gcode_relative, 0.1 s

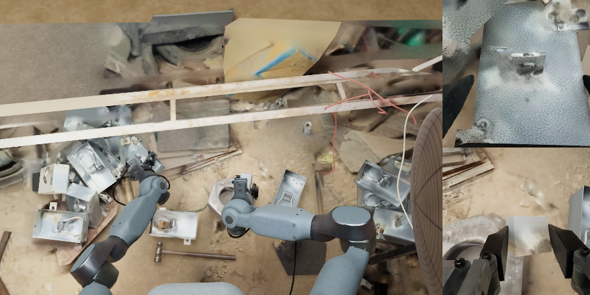R 511 -166 163, 57 -23 -79, -15 -97 17, 39. L 653 279 68, 64 33 -69, 65 -71 27, 100. Camera 79 -25 1546, 39 -3 -92, -2 -100 2

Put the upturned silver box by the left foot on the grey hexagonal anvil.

T1 G91 G1 X-6.2 Y13.1 Z0.3 A0.3 B0.3 C2.5 S17.4
T2 G91 G1 X0.4 Y0.3 Z-1.9 A0.1 B-0.1 C-0.1 S101.2
